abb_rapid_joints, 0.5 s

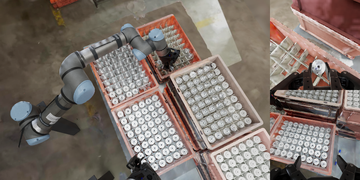R joints -71 -52 -111 -76 82 16, 375 -362 420, 52 2 -85, 0 -100 -2, 88. L joints -95 -149 -38 -71 65 61, 881 -19 115, 16 -44 -88, -94 -35 0, 35. Camera 370 -273 1265, 19 24 -95, 78 -63 0
T_ROB_R: MoveAbsJ [-71.4,-52.3,-111.1,-76.3,81.5,16.1], vmax, fine, tool0;
T_ROB_R: g_MoveTo 87.6;
T_ROB_L: MoveAbsJ [-95.2,-148.5,-37.6,-70.9,65.1,61.2], vmax, fine, tool0;
T_ROB_L: g_MoveTo 34.8;

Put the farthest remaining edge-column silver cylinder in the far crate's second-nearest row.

T_ROB_L: MoveAbsJ [-95.2,-148.7,-38.8,-69.4,65.1,61.2], vmax, fine, tool0;
T_ROB_L: g_MoveTo 0.5;
